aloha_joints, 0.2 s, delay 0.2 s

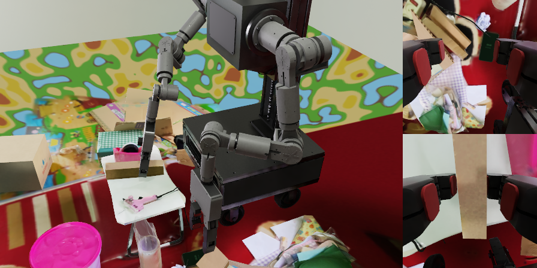R joints 141 -103 -16 44 52 -60 -87, 514 -132 238, 20 -6 -98, -31 -95 0, 56. L joints -85 -80 121 -106 -4 93 -34, 410 396 270, 6 0 -100, -1 -100 0, 106. Torso joints 276. Base. Camera 773 1306 1435, -31 -77 -56, -93 37 0
[-1.476, -1.391, 2.104, -1.856, -0.072, 1.626, -0.596, 1.00, 2.469, -1.805, -0.281, 0.760, 0.903, -1.051, -1.514, 0.53, 0.276, 0.000, 0.000, 0.000]

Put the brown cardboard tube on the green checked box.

[-1.476, -1.391, 2.104, -1.856, -0.072, 1.626, -0.596, 1.00, 2.470, -1.805, -0.282, 0.756, 0.906, -1.053, -1.518, 0.32, 0.276, 0.000, 0.000, 0.000]
